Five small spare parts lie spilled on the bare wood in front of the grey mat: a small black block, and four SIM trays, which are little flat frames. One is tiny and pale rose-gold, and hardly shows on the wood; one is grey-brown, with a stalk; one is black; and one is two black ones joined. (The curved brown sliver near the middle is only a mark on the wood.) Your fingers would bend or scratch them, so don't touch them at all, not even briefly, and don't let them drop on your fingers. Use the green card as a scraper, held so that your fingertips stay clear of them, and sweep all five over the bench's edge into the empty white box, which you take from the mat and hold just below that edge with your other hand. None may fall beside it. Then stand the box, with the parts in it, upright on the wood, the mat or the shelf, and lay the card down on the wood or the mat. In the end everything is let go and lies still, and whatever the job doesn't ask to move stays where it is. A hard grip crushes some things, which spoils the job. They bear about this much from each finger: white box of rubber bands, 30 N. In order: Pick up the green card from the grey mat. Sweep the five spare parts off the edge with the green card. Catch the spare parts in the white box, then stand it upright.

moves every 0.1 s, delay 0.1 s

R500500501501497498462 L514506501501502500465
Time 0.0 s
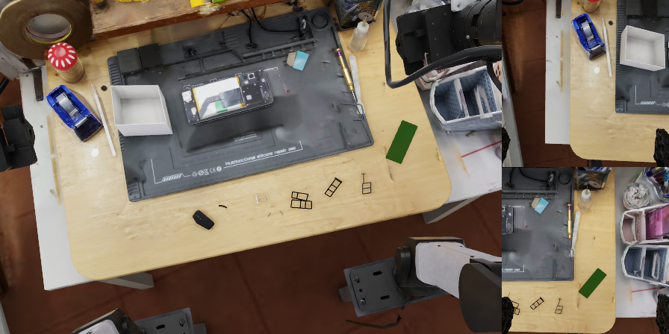C573 R554644335488588547597501523094 L416644302489588546597500523094

R499500501503493495462 L528512501501503500465
R499500501504491494480 L537514501502504500482
R499500502505488492500 L538509501505502501500
R499497502506487492500 L535506502507500502500
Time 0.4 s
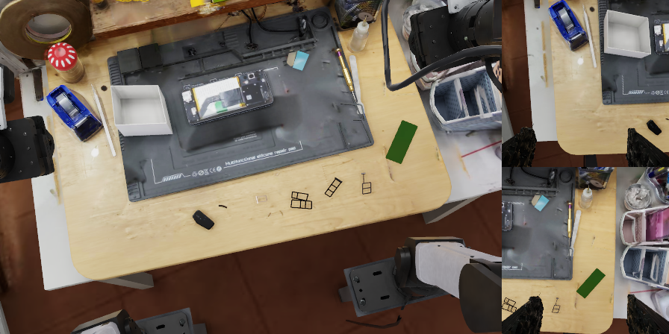C573 R554645335488588546596499528056 L426650302495590544599498515060

R500495502507487491500 L533507503507500502500
R500494501508487491500 L533509504507499501500
R499494500508487490500 L532509505507498501500
R500493500509487490500 L532509505507498501500
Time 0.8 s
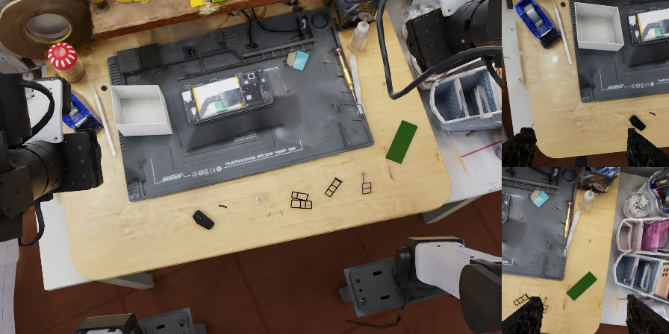C573 R553647336488588547591491540056 L442656301498589546600498507060

R500492500509487490500 L532508506507498501500
R501493500509487491500 L532508506507497500500
R500493501509487491500 L531508506507497500500
R500493501509487491500 L531508506508497500500
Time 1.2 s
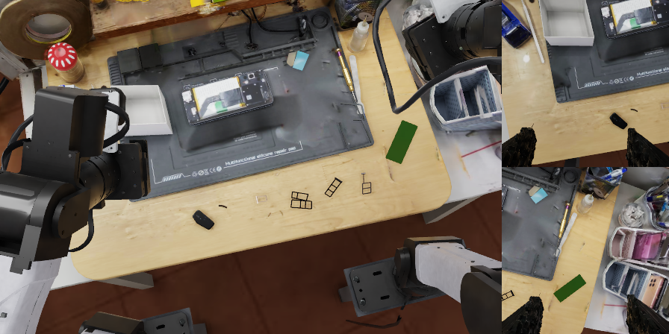C573 R553647336489586549585483549056 L455662301501589547600499501060

R499492501509487490500 L532508506508497500500
R499492501509487491500 L532508507508497499500
R499492501509487491500 L533508508508497499500
R500492501509487490500 L533510509508497499500
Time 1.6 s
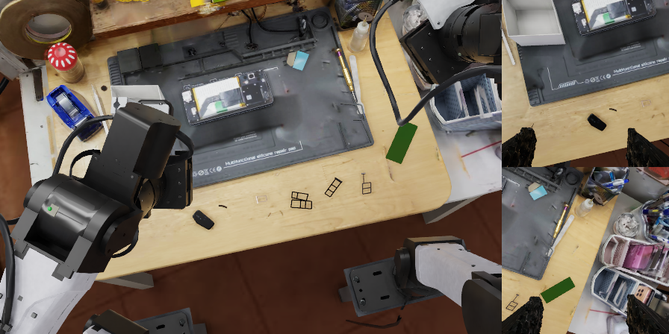C573 R553647336489585551578476557056 L466666300503587549600499496060

R500492501509487490500 L534512510507498500500
R500492501509487491500 L535513510506498500500
R500492501509487491500 L536512511507498499500
R500492501509487491500 L535512510507499499500
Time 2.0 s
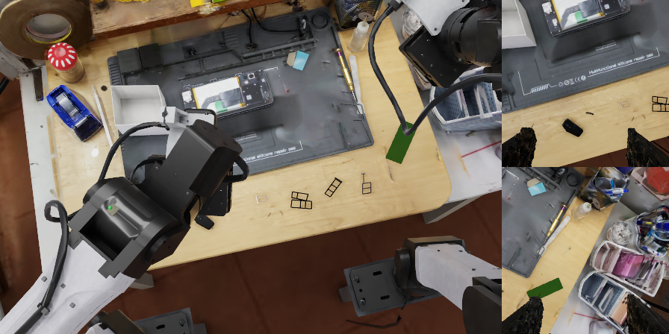C573 R553647337490584554568467565056 L480672300505586551600499491060

R500492501509487491500 L536512509507499499500
R499492501509486491500 L537512509507499499500
R499492501509487491500 L537512509506499499500
R499492501509487491500 L537513509506500499500
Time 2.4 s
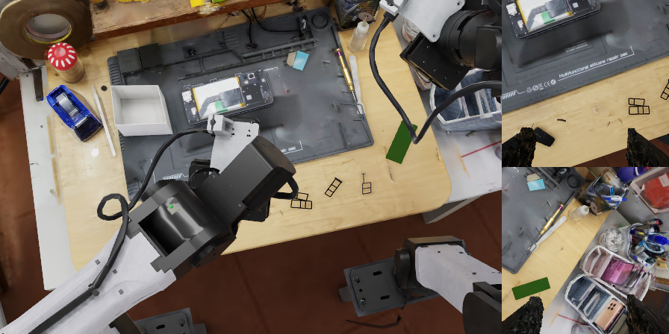C573 R553647337489582556557459571056 L493677300508585552599499486060

R499492501509487491500 L538513509507500499500
R498492501509487491500 L538511509507500498500
R498492501509486491500 L540510510507501498500
R498491501509486491500 L541509511507501497500
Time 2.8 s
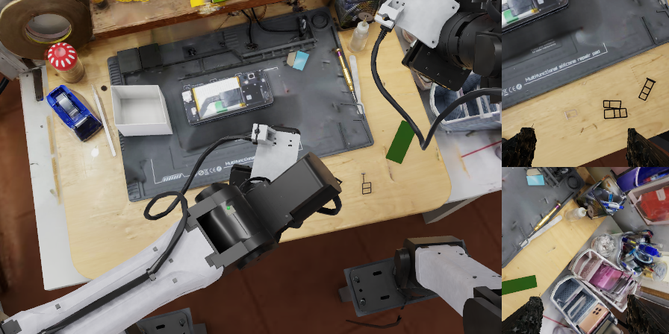C573 R553648337489581558545452575056 L505684299510584553598500482060

R498491501509487492500 L542506511507501497500
R498491501509487492500 L545503512508501496500
R498492501508487492500 L547501512509501495500
R497492501508487492500 L547503512508501496500
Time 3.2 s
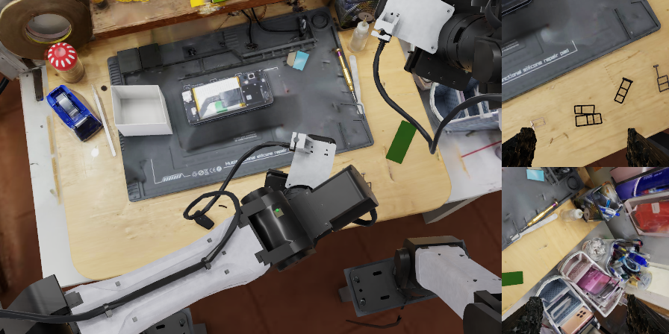C573 R553648338489580560533446578056 L517691299513583554597500476060

R497492501507490495500 L535500511507500496500
R497492500508489495500 L535501513507500496500
R497491500508489495500 L537502513507500497500
R496491500508487494500 L545506514507501497500
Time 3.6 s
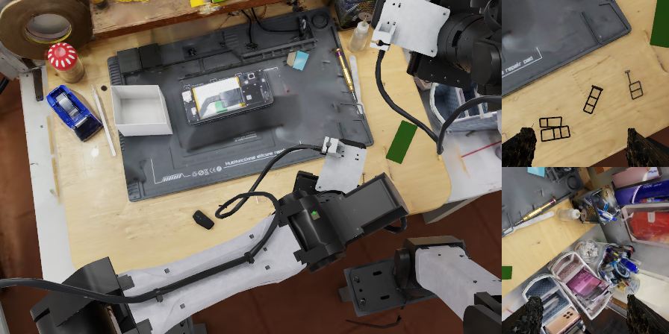C573 R553648338489579561522442579056 L528695300515582555596500473060

R495491500507489496500 L535504511507501497500
R494492500508488496500 L532506514507502497500
R494492500508486495500 L533507518507502497500
R494491500508487495500 L535508519507503498500
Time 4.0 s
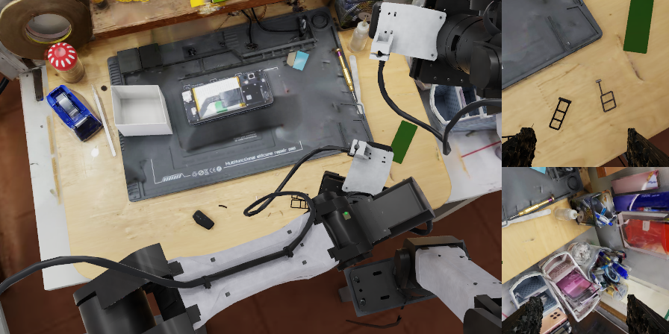C573 R553649339488578562512439579056 L537700302518581555596499471060

R495490500509485494500 L534513522507506499500
R495491500509485494500 L531513524508507499500
R496492500508486495500 L527510523508507498500
R496491500508488496500 L525508523507507498500
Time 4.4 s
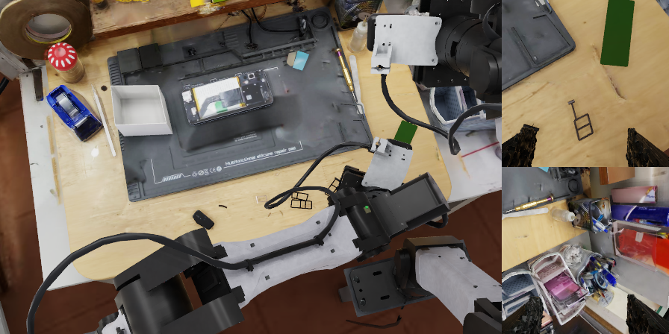C573 R552649339486576563497436577056 L546708306521579557594500465060

R496491500507490497500 L521505523506506498500
R495491499507491498500 L519503523505505497500
R496491499506492498500 L517503521504504497500
R496491499506493499500 L516503517503504498500
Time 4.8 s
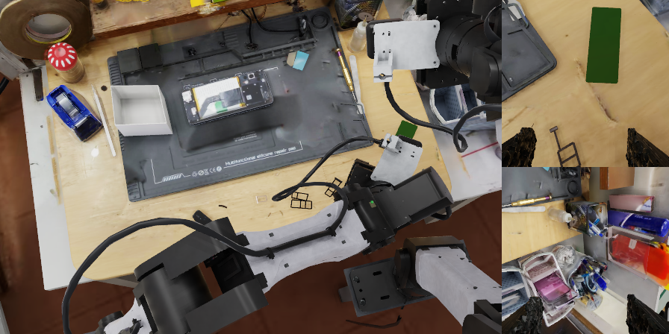C573 R552649340484575564488434575056 L550711310524577559592501461060

R497491499505494500500 L515502515503503498500
R497491499505495500500 L514502513503503498500
R497492499505495500500 L512502513502503498500
R496492499505495500500 L512502513502503498500
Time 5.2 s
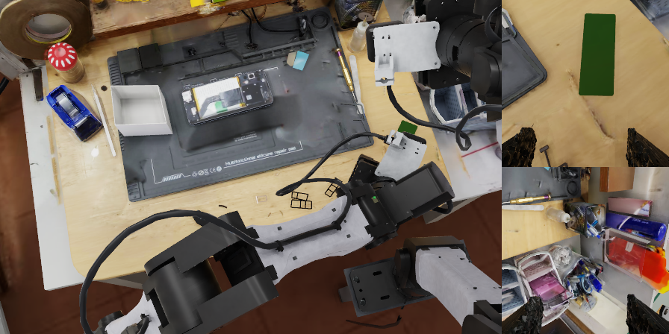C573 R552648340484575564485434573056 L552713312526577559591501459060

R496492498505495500500 L511501513502503498500
R497492498505496501500 L510499511502502498500
R497492498504496502500 L509498509502502498500
R497492498504497502500 L509497508502501498500
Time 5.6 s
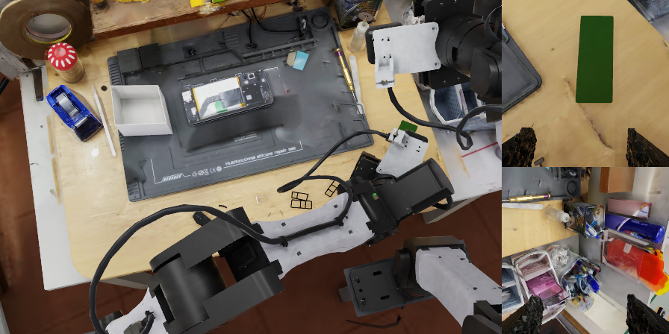C573 R552649340484575564482434573056 L553714313526576559591501458060

R497491498504497502500 L508497508502501498500
R496491498504497502500 L507498508
R496492498504498502500 L507498508
R497491498504498502500 L507498507
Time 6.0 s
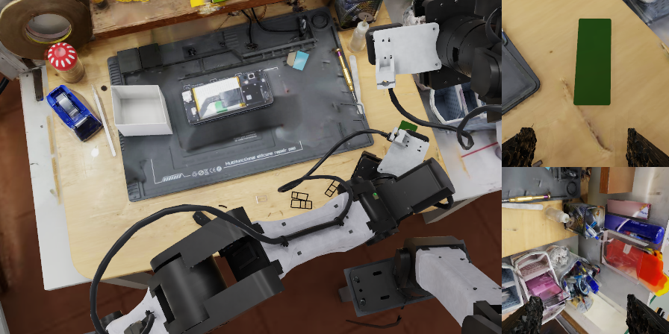C573 R552649340483575564482433572056 L553714314527576559591501458060

R497491498504498502500 L506498507
R497492498504498502500 L506498507
R497492498504498502500 L506498507
R497492498504498502500 L506498507
R497492498504498502500 L506498507
R497491498504498502500 L505499506
R497492498503498501500 L504499505
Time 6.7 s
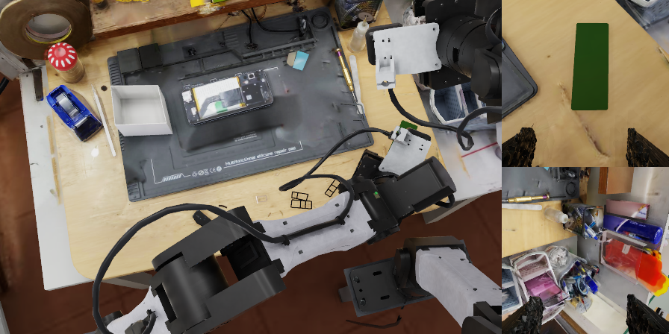C573 R552648340483574565482433572056 L554714314528575560590501457060

R498495499 L502499502
R499497500 L502499501
R499497500
R498497500
R498497500
R499497500
R499497500
R499497500
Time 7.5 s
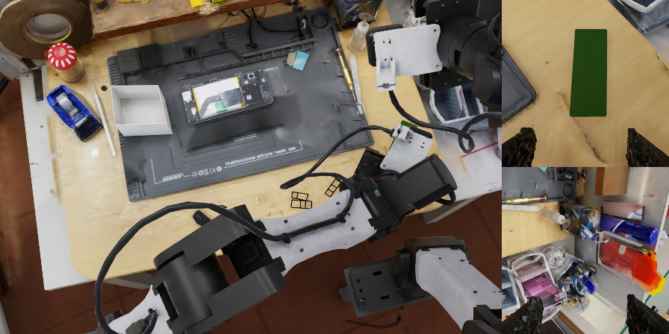C573 R552647339482573566482432571056 L555714315528575560590500457060

R499497500
R498497500
R499497500
R499497500
R499497500
R499497501 L501502502
R499497500 L503503505
R499497501 L503503505
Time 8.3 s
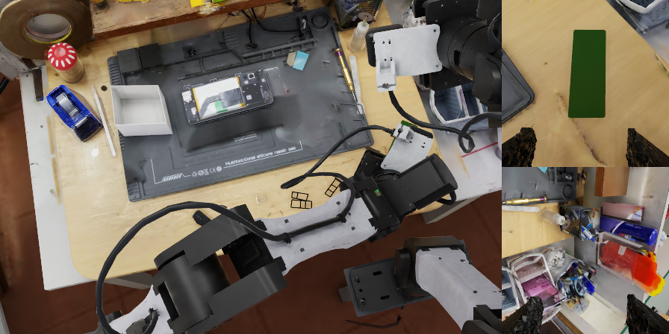C573 R551647339482573566482432571056 L556714316528575560590500457060

R499497500 L502504505500501500500
R499497500 L502504505
R499497500 L503503504
R499497500 L503503505
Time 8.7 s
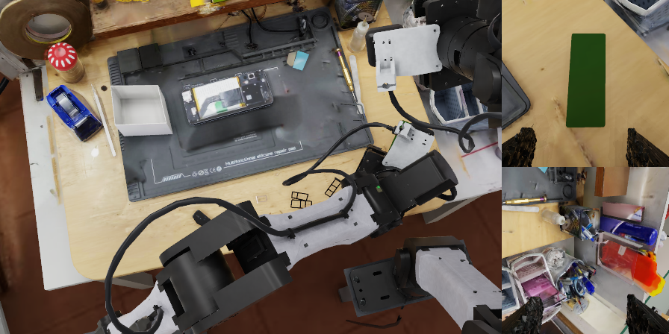C573 R551647339482573566482432571056 L556715317529575560590500457060

R499497501 L504504505500502500500
R499497501 L503503504
R499497500 L503505504
R500497500 L503505504
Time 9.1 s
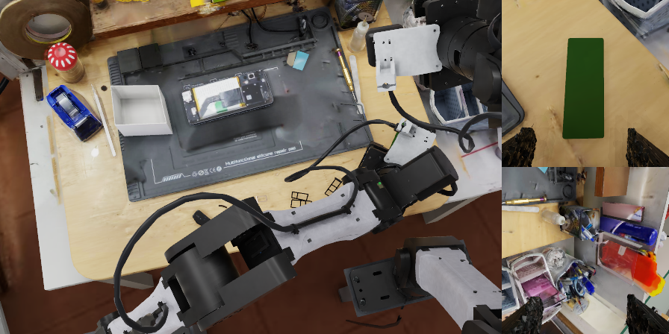C573 R551647339482573566482432571056 L557717319529575559590500455060

R500497501 L503504503
R500497501 L501505503
R500497501 L501506502
R500497501 L501505502
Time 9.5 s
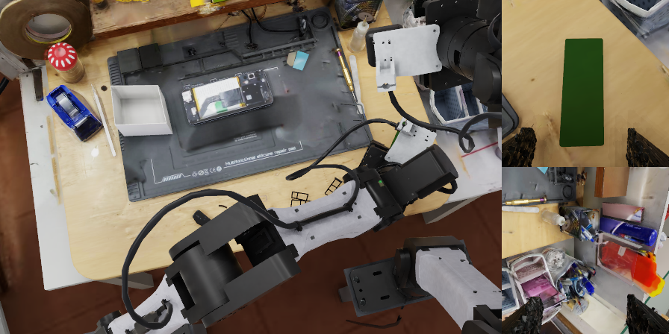C573 R551647339481573566482432570056 L558718320530575559589500455060

R500497501 L501507501
R500497501 L501507501
R500497501 L501506501
R500497501 L500509501
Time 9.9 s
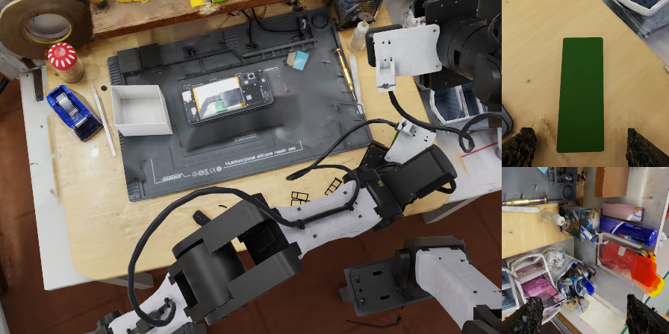C573 R551647339481573566482432570056 L559719320530575559589500455060

R500497501 L500500500500500500500
R500497501 L500500500
R500497501
R500497501
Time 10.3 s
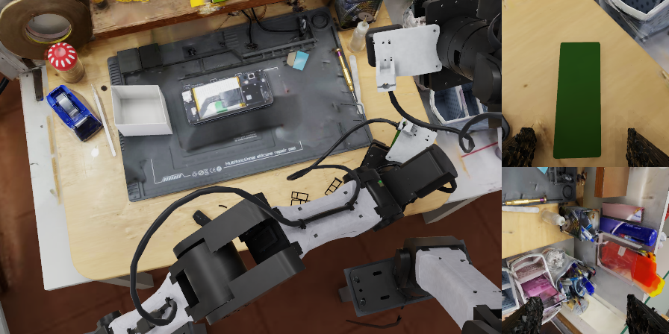C573 R551647339481573566482431570056 L559719321531574560589499455060

L498502499499500501462
L498503498499500501462
L497503499499500501481
L497503498499500501494
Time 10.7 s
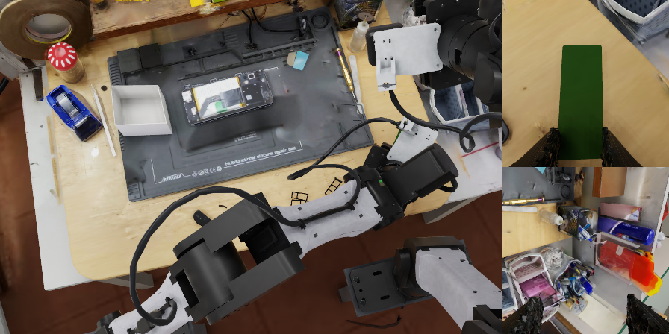C573 R551646339481572566482431570056 L560719321531574560589499455029

L497503499499500501494
L497503499499500501494
L497503498499500501504
L497503498
L497503499
L497503499
L497503498
L497503498
L497502499
L497503499
L497503498
L497503498
L497503498
L497503499
L497503499
L497503498
L497503498
L497503499
L497503498
L497503498
L497503498
L497503498
L497503498
L497503498
L497503498
L497503499
L498503499
L496488496497503499500
L495473493495505497500
L494469492495506497500
L485461491493509495500
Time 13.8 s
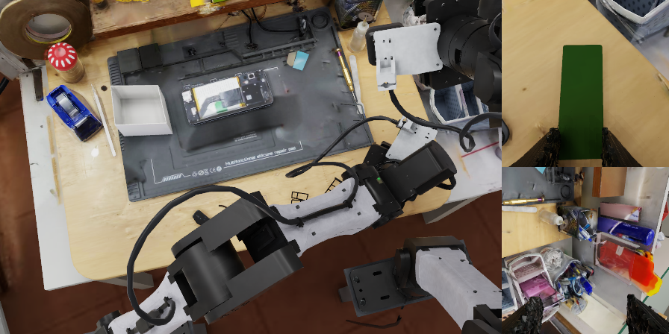C573 R551646340481572566482431570056 L559718320534575556588496453029

L480456490492512492500
L469460491491514491500
L463464493490516489500
L475473492493513491500
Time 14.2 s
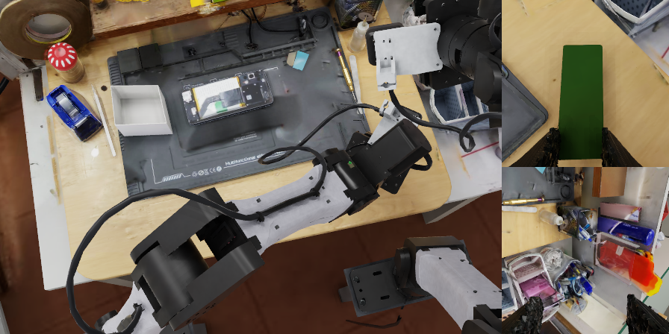C573 R551646340481572566482431570056 L549709321543578545583486446029

R492508490 L481477491494514491500
R483516481 L486478489494515490500
R479523474 L484477488494516489500
R479527469500503500500 L479473492494515488500
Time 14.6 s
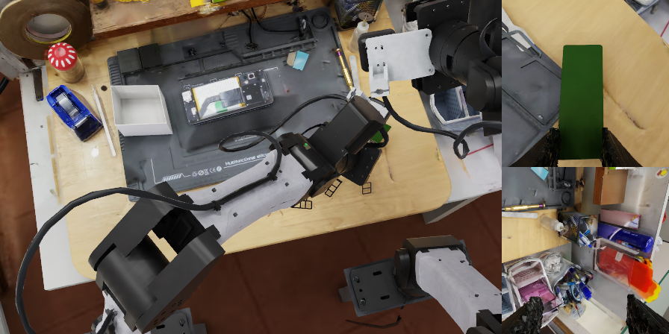C573 R545649336477572565478431569056 L540709320551579533576475440029

R484526471500506500500 L477471494495515488500
R486526475500508500500 L479473490494515489500
R488527476500509499500 L479476486493516489500
R488528476500510499500 L477479483492517489500
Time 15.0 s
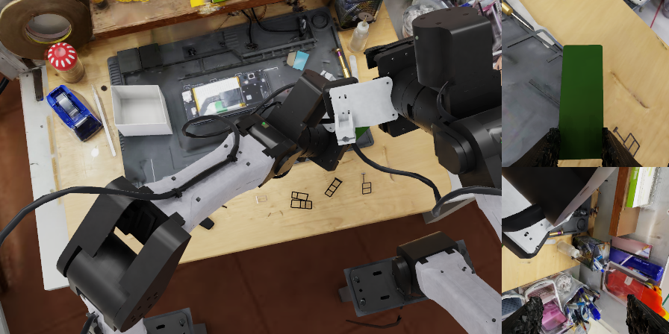C573 R536656326474572564476431568056 L532704324561576523568464436029

R490527477501511499500 L477480482492517490500
R491526478502512500500 L476479482492517490500
R492526479502513500500 L476478481492517490500
R493525481502513500500 L478476481492517489500
